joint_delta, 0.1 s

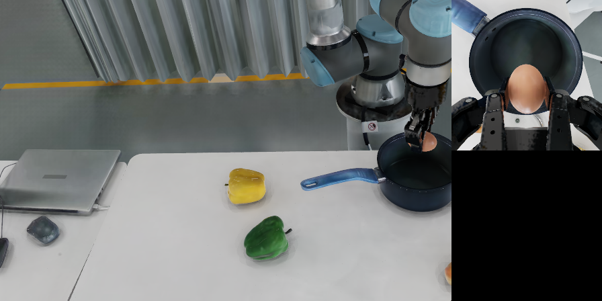R joints 149 -80 -117 -73 90 143, 320 276 138, 0 -1 -100, -100 -10 0, 41. Camera 1058 591 904, -45 -58 -68, -65 73 -19

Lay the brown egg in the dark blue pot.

R499491481527501500460
